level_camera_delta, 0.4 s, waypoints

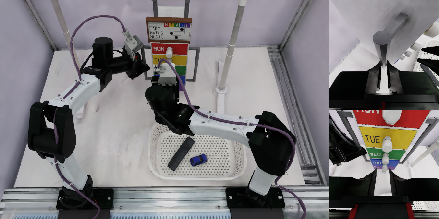R -6 714 533, 3 18 98, 100 -4 -3, 36. L -87 724 627, 81 30 50, 53 -1 -85, 12. Camera 944, -2 86 51, 100 2 0

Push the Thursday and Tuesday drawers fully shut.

R504546494507502500499 L498501502501497501488
